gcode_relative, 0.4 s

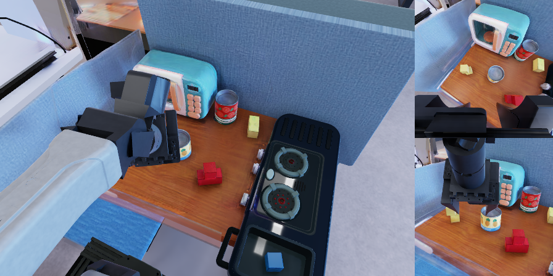R 255 57 126, 55 31 -78, 49 -87 -1, 64. Camera 11 -168 592, 57 24 -79, 39 -92 0

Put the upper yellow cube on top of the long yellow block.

G91 G1 X19.4 Y42.8 Z8.5 A1.1 B-3.3 C0.5 S63.8
